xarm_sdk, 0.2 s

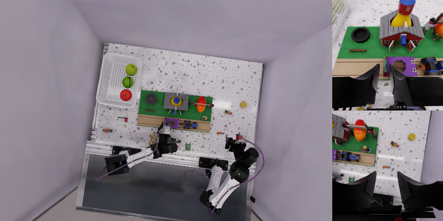R 207 -336 238, 75 12 -66, 15 -99 0, 53. L 233 65 91, 93 3 -36, 3 -100 -1, 27. Camera 274 52 1429, 4 1 -100, 13 -99 -1
right.set_servo_cartesian([206.6, -336.0, 237.8, -179.9, -49.0, 8.6])
right.set_gripper_position(524)
left.set_servo_cartesian([233.1, 64.6, 90.8, -179.0, -68.9, 1.0])
left.set_gripper_position(265)

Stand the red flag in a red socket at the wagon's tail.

right.set_servo_cartesian([206.6, -335.9, 237.7, -179.9, -49.0, 8.6])
left.set_servo_cartesian([218.0, 59.7, 108.1, -180.7, -68.4, 2.1])
left.set_gripper_position(262)
